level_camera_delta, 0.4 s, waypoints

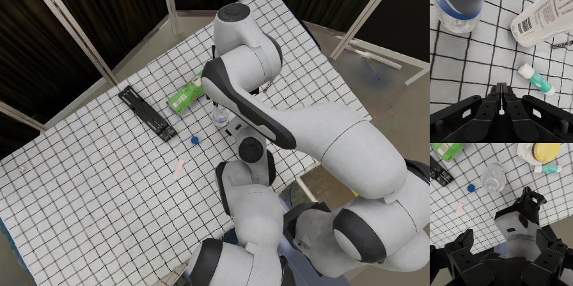R 47 966 317, 3 96 -28, 99 0 12, 85. L 133 1233 298, 12 91 40, 68 -37 64, 1. Camera 1299, 0 98 20, 100 0 0

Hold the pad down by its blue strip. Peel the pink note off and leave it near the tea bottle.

R499500501499501500501 L500500499501500501542
